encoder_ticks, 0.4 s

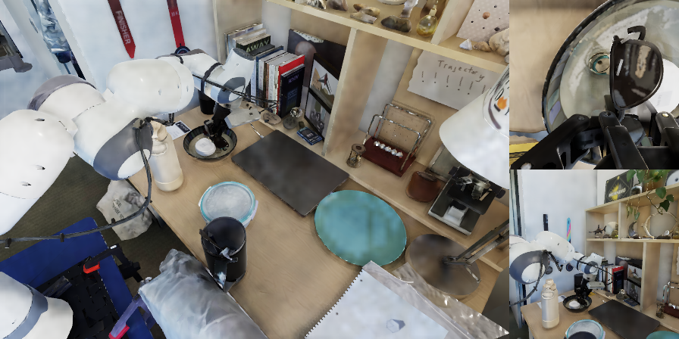R joints 2 62 25 -59 -5 108 -74, 687 269 63, -24 24 -94, -97 -5 23, 29. Camera 273 -454 744, 44 53 -72, 77 -64 0
2067,2755,2328,1378,1993,3277,1202,29

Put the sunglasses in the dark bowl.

2085,2791,2320,1439,1986,3255,1204,41
